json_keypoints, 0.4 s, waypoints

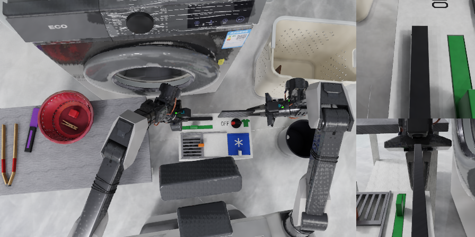R 354 -265 406, 10 86 -50, 99 -12 1, 6. L 380 -29 318, -5 -50 -86, -99 11 -1, 9. Camera 196 25 1400, 17 -2 -99, -14 -99 0
{"right": {"points": [341.7, -367.5, 466.3, 341.1, -263.1, 405.8, 366.8, -266.1, 405.9]}, "left": {"points": [386.2, 31.5, 421.4, 365.7, -26.9, 317.7, 394.7, -30.1, 317.8]}}

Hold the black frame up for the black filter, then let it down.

{"right": {"points": [341.0, -367.9, 465.9, 344.1, -263.9, 405.2, 363.9, -266.3, 405.4]}, "left": {"points": [386.7, 30.4, 514.6, 370.4, -28.3, 410.7, 390.3, -30.5, 410.8]}}
